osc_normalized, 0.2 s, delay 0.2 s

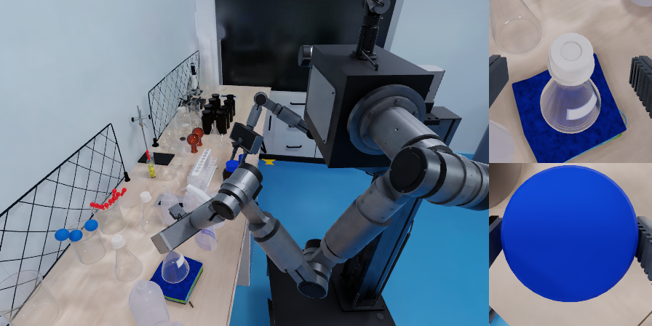R 401 -334 93, 37 24 -90, 56 -83 1, 56. L 566 189 248, 48 -49 -73, -71 -70 0, 57. Base. Camera 401 695 806, -3 -82 -56, -100 4 0

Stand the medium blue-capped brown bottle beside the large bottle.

[0.000, 0.000, 0.000, 0.000, 0.000, 0.000, -0.55, 0.000, 0.000, 0.000, 0.000, 0.000, 0.000, -0.25, 0.000, 0.000, 0.000]
